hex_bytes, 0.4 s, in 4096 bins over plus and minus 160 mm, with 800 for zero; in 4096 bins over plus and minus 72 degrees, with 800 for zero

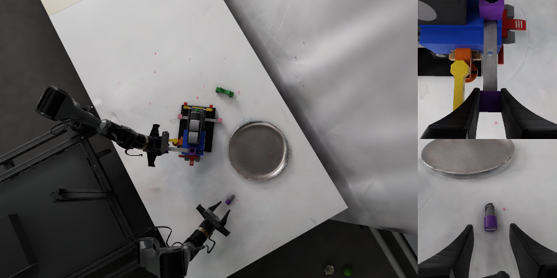R 60 1401 -59, 59 49 64, 74 0 -67, 42. L -173 1333 180, 49 87 -5, -10 0 -100, 24. Camera 1442, 0 99 16, 100 0 0

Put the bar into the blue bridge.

8008008008008008009468637FD83B800800800E83
